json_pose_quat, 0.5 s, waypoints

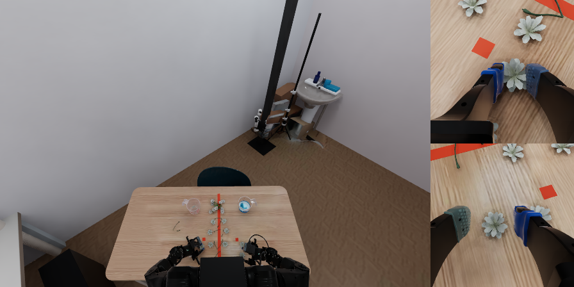R 181 -131 46, 23 70 -67, 95 -32 0, 46. L 229 110 11, 38 -65 -66, -86 -51 0, 24. Camera -94 13 1249, 69 0 -72, -1 -100 -2
{"right": {"position": [0.181, -0.131, 0.046], "rotation": [0.238, -0.742, -0.534, -0.328], "gripper": 0.046}, "left": {"position": [0.229, 0.110, 0.011], "rotation": [0.206, 0.792, -0.449, 0.358], "gripper": 0.024}}

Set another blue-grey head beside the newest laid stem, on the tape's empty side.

{"right": {"position": [0.181, -0.135, 0.014], "rotation": [0.240, -0.743, -0.532, -0.328]}, "left": {"position": [0.207, 0.088, 0.041], "rotation": [0.215, 0.775, -0.479, 0.350], "gripper": 0.013}}
